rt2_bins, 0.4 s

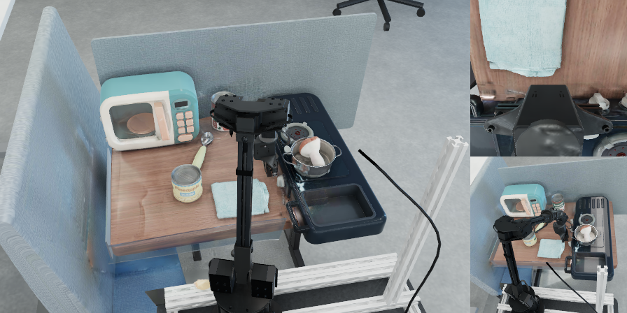R 312 -123 48, -1 -7 -100, 100 1 -1, 9. Camera -401 85 763, 73 -13 -67, -18 -98 0

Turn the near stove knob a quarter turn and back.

0 119 124 121 129 129 129 211
